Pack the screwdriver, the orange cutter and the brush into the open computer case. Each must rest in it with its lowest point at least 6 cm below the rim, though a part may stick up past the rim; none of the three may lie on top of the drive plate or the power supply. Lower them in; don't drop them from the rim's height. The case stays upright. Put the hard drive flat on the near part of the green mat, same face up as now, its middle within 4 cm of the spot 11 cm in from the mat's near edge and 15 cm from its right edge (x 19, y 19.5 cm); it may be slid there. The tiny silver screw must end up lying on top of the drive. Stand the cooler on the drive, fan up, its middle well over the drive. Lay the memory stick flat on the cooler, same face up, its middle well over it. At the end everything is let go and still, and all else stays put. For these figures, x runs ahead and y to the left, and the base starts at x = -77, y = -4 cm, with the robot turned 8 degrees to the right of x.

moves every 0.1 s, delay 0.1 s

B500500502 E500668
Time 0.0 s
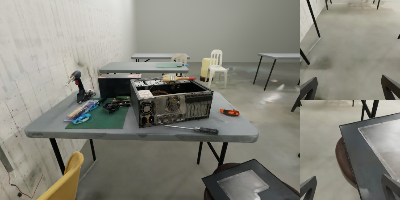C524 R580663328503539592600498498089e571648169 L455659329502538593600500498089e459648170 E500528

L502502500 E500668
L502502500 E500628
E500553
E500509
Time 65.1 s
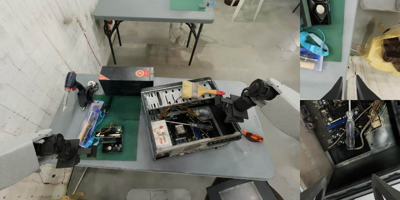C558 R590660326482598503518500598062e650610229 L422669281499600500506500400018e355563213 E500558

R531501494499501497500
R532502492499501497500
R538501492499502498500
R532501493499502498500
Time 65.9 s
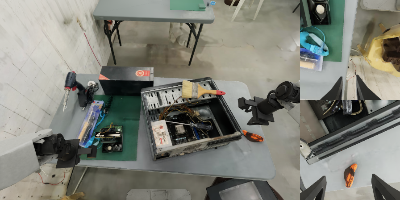C558 R614659322487599503522500598062e660598219 L422669281499600500506500400018e355563213 E500558

R531501494499501498500
R533501493499501498500
R539501491499502497500
R531502491498502497500
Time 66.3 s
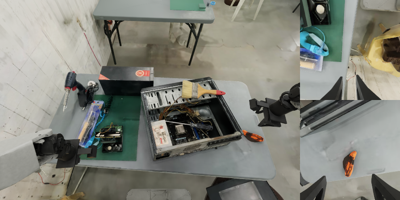C558 R626659320489599503524500597062e663592216 L422669281499600500506500400018e355563213 E500558

R530506493499502497500
R531511493499502497500
R537514492499502497500
R526512492498502498500
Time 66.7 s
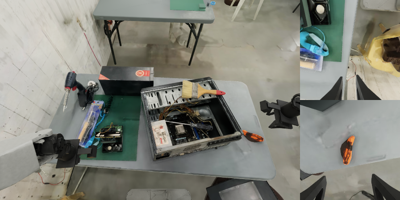C558 R638662318493600503527499596062e666587213 L422669281499600500506500400018e355563213 E500558

R518518495499502498500
R514528498500502498500e496509500
R514534499500502497500
R509524499
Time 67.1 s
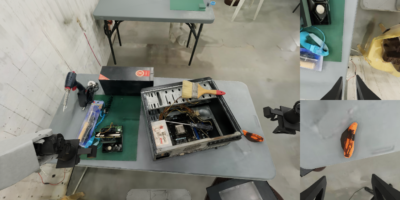C558 R647671315496600501530500595062e666588211 L422669281499600500506500400018e355563213 E500558

R503521502
R502522504501501499500
R501524504
R499522502500501499500
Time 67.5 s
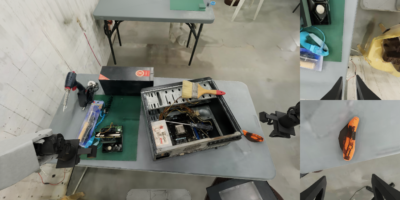C558 R649681315498600500531500595062e663593212 L422669281499600500506500400018e355563213 E500558

R498517501
R500508504
R501506504
R501506503
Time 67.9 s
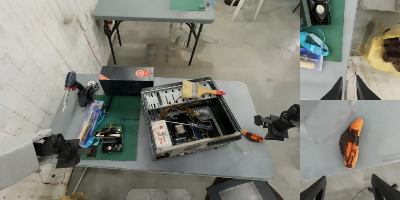C558 R648688314498600499532501595062e660598212 L422669281499600500506500400018e355563213 E500558

R501506503500501499500
R500507501
R500507502
R500506502
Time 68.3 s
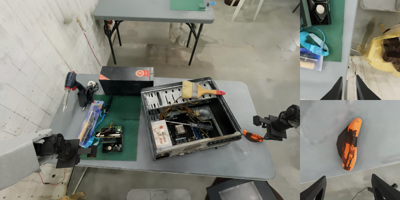C558 R648690315499600500533501595062e659600213 L422669281499600500506500400018e355563213 E500558

R500505501
R500502501
R501500502
R501498503
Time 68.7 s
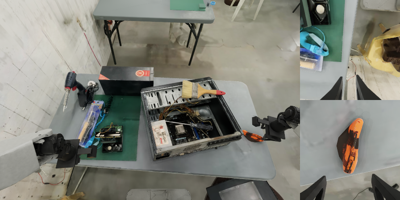C558 R648692314499600499533501594062e659601213 L422669281499600500506500400018e355563213 E500558

R501498502
R501498502
hold
hold
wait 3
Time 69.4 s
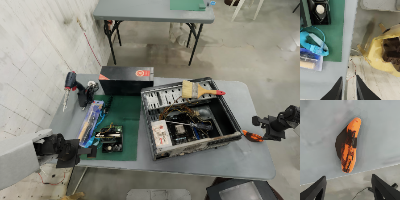C558 R649692315499600500533501594062e658602213 L422669281499600500506500400018e355563213 E500558

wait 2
R496510499500504499500
R492520498501508499500
R490527496500507500500
R492526496499503501500
R497521498
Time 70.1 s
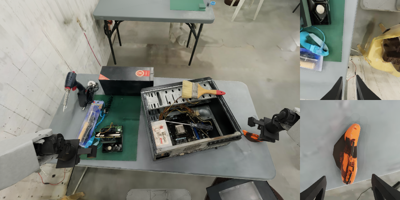C558 R647700315500600500539499592062e655606213 L422669281499600500506500400018e355563213 E500558

R499511502
R499506504
R501507502
R502507501
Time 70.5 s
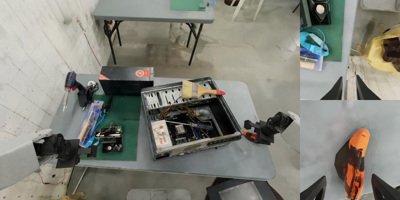C558 R646705314500600500540500592062e652610214 L422669281499600500506500400018e355563213 E500558

R499507499
R498507499
R500506500
R500506501
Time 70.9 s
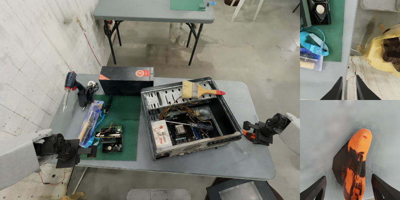C558 R646709314500600500540500592062e651612214 L422669281499600500506500400018e355563213 E500558

R500503501
hold
hold
hold
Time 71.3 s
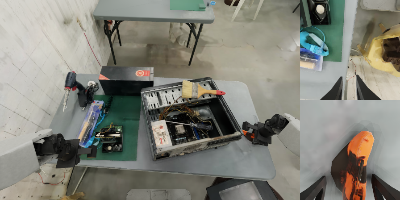C558 R646710314500600500540500592062e650613215 L422669281499600500506500400018e355563213 E500558

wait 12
R500499500500501500460
R500499500500501500460
R500499499500500500472
R499499499500500500485
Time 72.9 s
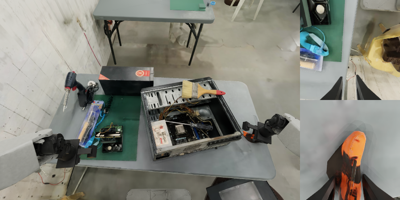C558 R646710314500600500540500592037e650613215 L422669281499600500506500400018e355563213 E500558

R500499499500500500485
R499499500500500500485
R501486500
R502473501
R503455501
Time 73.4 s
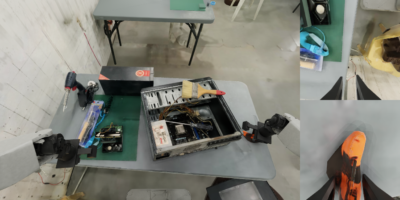C558 R645709314500600500540500591037e651611214 L422669281499600500506500400018e355563213 E500558

R510442502
R511436501
R510438500
R507439499
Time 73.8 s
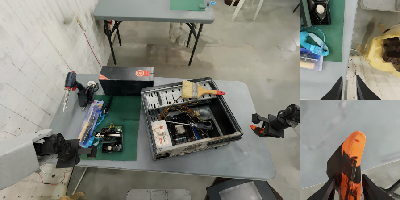C558 R648687316500600501541499591037e659600212 L422669281499600500506500400018e355563213 E500558

R506441497
R492446501499497500490
R478450505499494499490
R466470507500492500490
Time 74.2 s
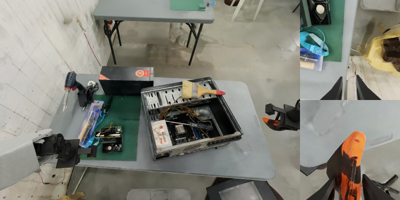C558 R648665316501600500539500592037e666587212 L422669281499600500506500400018e355563213 E500558

R461484511501490500490
R462494511501491500490
R473495509501494501490
R472493511502494501490
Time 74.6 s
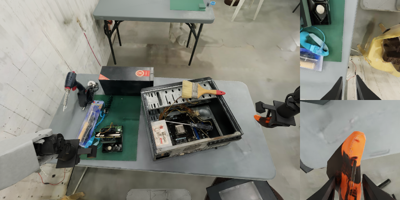C558 R634661318501600499528501596037e665588217 L422669281499600500506500400018e355563213 E500558

R469495510501493500490
R462494512501492501490
R470494510501495502490
R472495510501495501490
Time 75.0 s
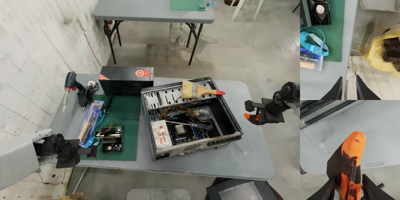C558 R623660321500600499520500598037e662593221 L422669281499600500506500400018e355563213 E500558

R469496510501493500490
R461494513501491500490
R469494511501494502490e494504517
R471494510501494501490e495501518
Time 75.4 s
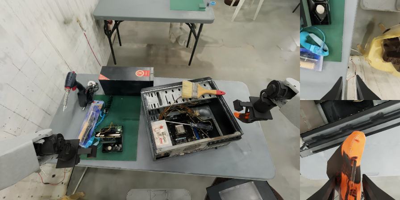C558 R612661324500600499511501599037e658599227 L422669281499600500506500400018e355563213 E500558

R471493511501494500490
R466490515502492500490
R471493512502494502490
R469496507501494501490
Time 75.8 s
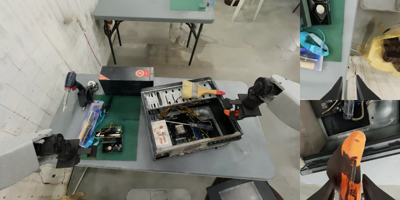C558 R601660328500600500503500600037e655601234 L422669281499600500506500400018e355563213 E500558

R467497508501493500490e491501522
R461498508500492500490e489500527
R471491512501494501490
R472489515502495501490
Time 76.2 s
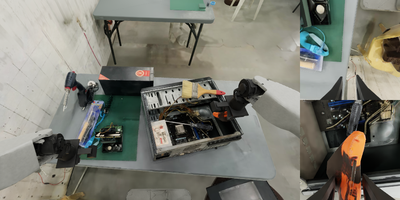C558 R589662328500600498493502600037e651604240 L422669281499600500506500400018e355563213 E500558

R469495512501493500490
R462500510500491500490e485502526
R470499508500494502490e491496522
R479506509501496501490
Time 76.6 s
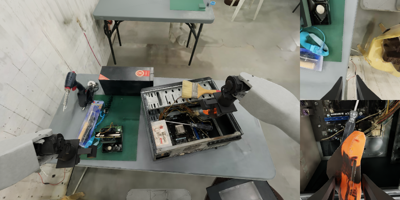C558 R577662331500600498484502599037e646606248 L422669281499600500506500400018e355563213 E500558

R485516512502497500490
R486524507
R486530501
R492535498e493506501
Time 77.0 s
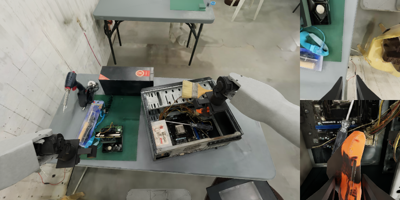C558 R572667336500600501481499598037e642608252 L422669281499600500506500400018e355563213 E500558

R499534498e496503500
R500532498
R501528503
R500526502
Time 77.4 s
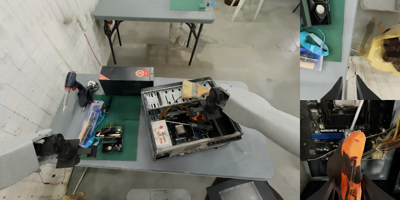C558 R571682334500600500481500598037e640611252 L422669281499600500506500400018e355563213 E500558

R496519498
R497517496
R498516498
R500514500
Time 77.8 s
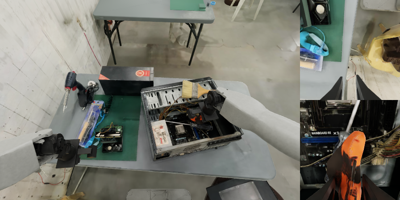C558 R571689335500600500481500598037e637614251 L422669281499600500506500400018e355563213 E500558

R500510499
R499508499
R499507500
R499508500
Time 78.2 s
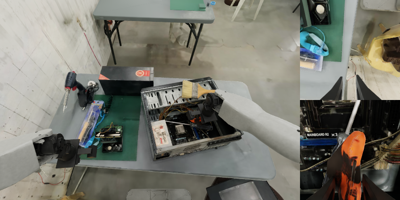C558 R571693335500600500481500598037e636615251 L422669281499600500506500400018e355563213 E500558

R499508500
R499507499
R499504498500499500516
R499501499500499500516
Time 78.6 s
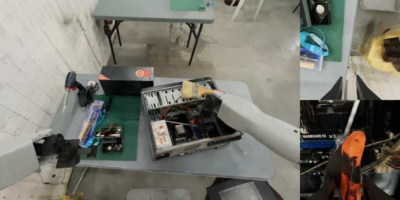C558 R571696335500600500481500598038e635616251 L422669281499600500506500400018e355563213 E500558

R499499500500499500514
hold
hold
hold
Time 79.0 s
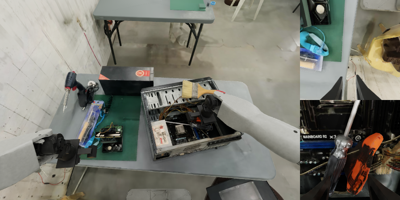C558 R571696335499600500481500598051e635616251 L422669281499600500506500400018e355563213 E500558

hold
hold
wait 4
R500486500
R500473500
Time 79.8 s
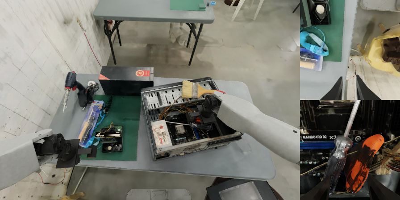C558 R571696335499600500480500598051e635616251 L422669281499600500506500400018e355563213 E500558

R500454500
R503441503
R506434508
R505434509
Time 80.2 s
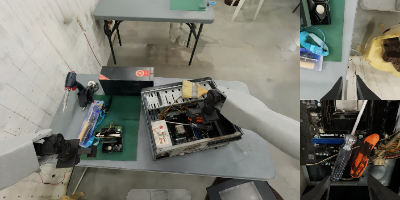C558 R569681333499600498479501598051e639612252 L422669281499600500506500400018e355563213 E500558

R506442518501505500496
R508447529501509500500
R511461537502512500500
R510473538502512500500e497481523
